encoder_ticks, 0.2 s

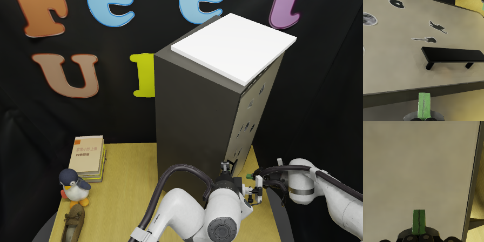R joints 34 -28 -40 -155 71 142 -26, 469 -227 296, 46 74 -49, -29 -39 -87, 0. L joints -23 -56 -27 -137 10 138 40, 284 -27 628, 83 -25 -50, -53 -9 -84, 0. Camera -246 191 1418, 70 -6 -71, -4 -100 4
2438,1732,1591,280,2855,3667,1749,0,1786,1413,1738,494,2163,3613,2507,0

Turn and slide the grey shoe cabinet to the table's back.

2477,1854,1517,338,2928,3573,1619,0,1809,1487,1714,528,2211,3673,2540,0
